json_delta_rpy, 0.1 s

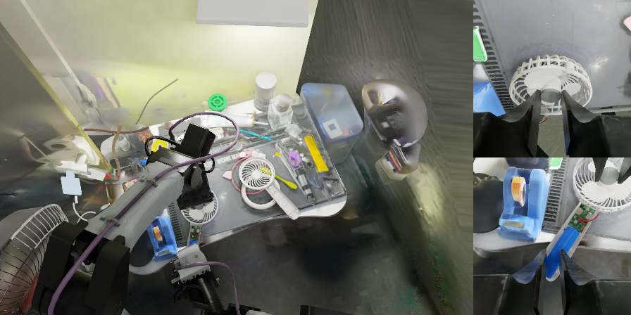R 175 148 30, 82 46 -34, 49 -87 -1, 14. L 307 139 41, 22 1 -98, 29 -95 6, 23. Camera 51 29 846, 43 3 -90, 5 -100 -1

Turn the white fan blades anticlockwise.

{"right": {"position": {"x": -0.1, "y": 0.7, "z": 0.4}, "grip": 0.16}, "left": {"position": {"x": -1.3, "y": 0.3, "z": -1.0}, "rotation": {"roll": 0.0, "pitch": 0.1, "yaw": -0.1}, "grip": 0.39}}
